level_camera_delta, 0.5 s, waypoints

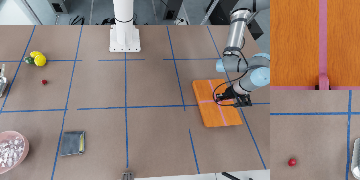R -736 606 371, 12 99 6, -99 12 -3, 88. L 588 758 290, 1 100 0, -100 1 -8, 15. Camera 825, 4 91 42, 100 -4 0

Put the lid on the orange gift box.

R500500500 L498503501500500500485
